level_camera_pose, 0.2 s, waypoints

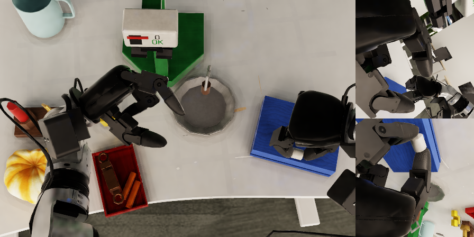R 202 722 207, -1 100 -4, -99 0 14, 17, tips 4 71 129, 2 96 125, -44 44 62. L -12 565 199, 87 24 -43, -48 57 -67, 39, tips 15 -57 131, 14 -102 134, -33 -36 59. Camera 777, 0 94 35, 100 0 0
R550680302499600496401500514017t500500500i500500500m500500500 L497641300587524457452557433039t500500500i500500500m500500500

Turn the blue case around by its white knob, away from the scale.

R553681299501600493400500492000t500501500 L497641300587523457452557433044t500499500i500501500
